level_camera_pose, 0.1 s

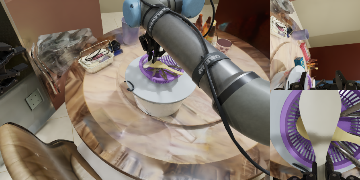R 70 524 650, -6 100 -8, 82 0 -58, 15. L -320 365 457, 39 24 89, 20 -96 18, 50. Camera 854, 0 74 68, 100 0 0
R517631412494600492582500442015 L420591364539524589520404518050

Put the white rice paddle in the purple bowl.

R517634412494600492581500442000
